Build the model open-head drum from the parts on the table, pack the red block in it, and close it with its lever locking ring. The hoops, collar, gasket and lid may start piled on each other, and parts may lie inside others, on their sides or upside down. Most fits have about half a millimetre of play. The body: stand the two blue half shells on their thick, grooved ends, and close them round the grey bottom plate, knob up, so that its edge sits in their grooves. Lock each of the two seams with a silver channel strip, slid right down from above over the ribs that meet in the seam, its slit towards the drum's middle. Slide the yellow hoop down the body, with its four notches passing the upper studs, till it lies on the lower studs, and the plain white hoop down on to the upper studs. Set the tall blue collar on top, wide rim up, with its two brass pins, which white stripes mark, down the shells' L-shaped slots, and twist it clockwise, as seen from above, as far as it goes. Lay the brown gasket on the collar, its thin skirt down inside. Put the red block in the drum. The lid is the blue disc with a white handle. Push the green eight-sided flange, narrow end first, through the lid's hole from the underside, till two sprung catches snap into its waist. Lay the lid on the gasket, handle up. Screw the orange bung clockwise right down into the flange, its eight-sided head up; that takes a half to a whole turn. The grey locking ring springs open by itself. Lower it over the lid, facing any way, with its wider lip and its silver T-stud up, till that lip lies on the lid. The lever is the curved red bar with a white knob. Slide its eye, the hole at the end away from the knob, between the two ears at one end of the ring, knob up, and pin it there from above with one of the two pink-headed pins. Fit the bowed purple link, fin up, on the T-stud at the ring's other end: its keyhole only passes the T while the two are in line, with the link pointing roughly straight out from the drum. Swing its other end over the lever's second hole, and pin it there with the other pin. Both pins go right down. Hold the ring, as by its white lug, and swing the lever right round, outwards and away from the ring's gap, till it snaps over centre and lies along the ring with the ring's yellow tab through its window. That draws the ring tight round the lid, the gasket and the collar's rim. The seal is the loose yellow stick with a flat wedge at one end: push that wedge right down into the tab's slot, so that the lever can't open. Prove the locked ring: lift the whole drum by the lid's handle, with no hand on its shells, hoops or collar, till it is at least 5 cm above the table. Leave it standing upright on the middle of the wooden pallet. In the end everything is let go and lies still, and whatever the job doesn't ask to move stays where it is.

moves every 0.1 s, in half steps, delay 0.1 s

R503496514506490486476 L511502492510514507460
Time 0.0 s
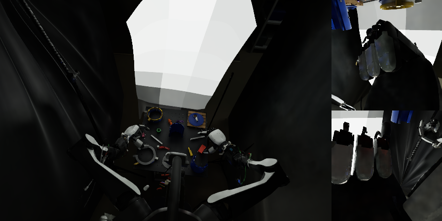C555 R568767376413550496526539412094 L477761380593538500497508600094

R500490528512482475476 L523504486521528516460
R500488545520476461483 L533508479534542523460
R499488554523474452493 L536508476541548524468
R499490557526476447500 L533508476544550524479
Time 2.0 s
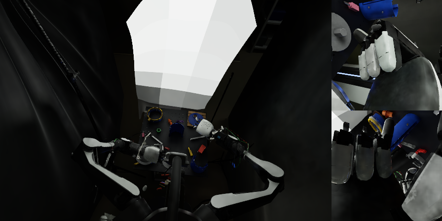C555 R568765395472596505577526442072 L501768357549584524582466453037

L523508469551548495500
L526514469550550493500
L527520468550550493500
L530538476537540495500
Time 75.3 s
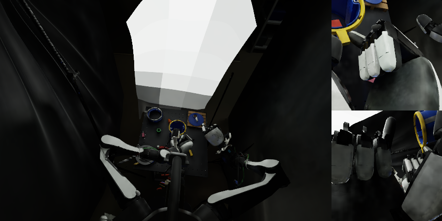C555 R573748389453570553560570462064 L527760381479562575598513517012

L500508497
L500504497
L500504497
L501504499
L501504499
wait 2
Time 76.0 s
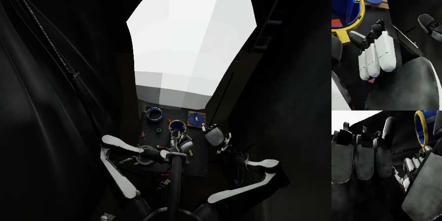C555 R573748389453570553560570462064 L527761381478562575598513517012

hold
L499508499
L499514499
L499518499
L500516500
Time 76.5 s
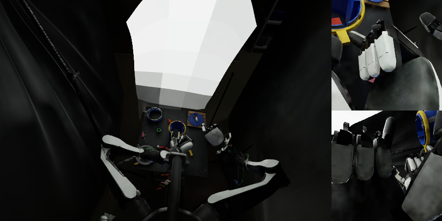C555 R573748389453570553560570462064 L526763381478562575598513517012

L501516501
L501516501
L501514501
L500514500
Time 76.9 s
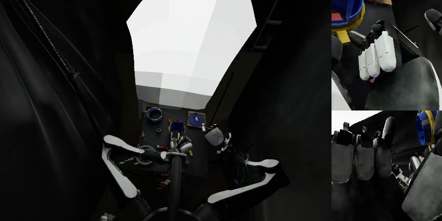C555 R573748389453570553560570462064 L526766381478563575598513518012

L500514500500502500493
L501514501
L501514501
L501514501
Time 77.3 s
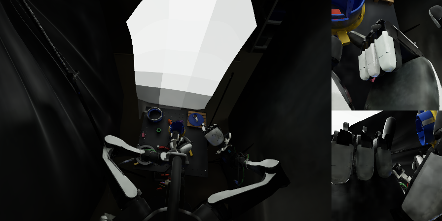C555 R573748389453570553560570462064 L526769381478563574598513517012

L501514501
L501512501
L500512503
L501512501
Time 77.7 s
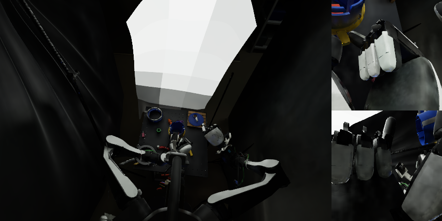C555 R573748389453570553560570462064 L526772381479563574598513517012

L501514501
L500514503
L501514501
L501512501
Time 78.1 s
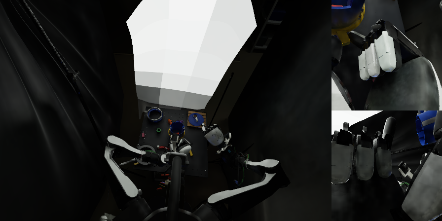C555 R573748389453570553560570462064 L526775381479564574598513517012

L500512503
L500512503
L501506504
hold
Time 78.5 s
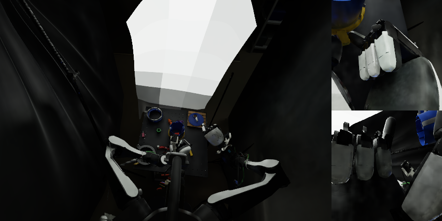C555 R573748389453570553560570462064 L526778381479564574598513517012

L500498503
L500496503
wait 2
L501498501500500500520
L501498501500500500520
L500498500500500500515
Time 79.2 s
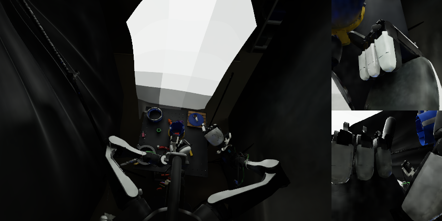C555 R573748389453570553560570462064 L526778381479563574598513517014

L500500500500500500509
L500500500500500500507
L500500500500500500506
L500500500500500500505
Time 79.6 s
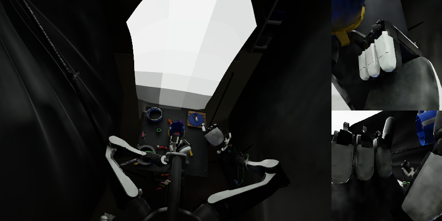C555 R573748389453570553560570462064 L526778381479563574598513517020

L504476490500500500509
L509452480500500500509
L516418462493492487508
L516400448483486477506
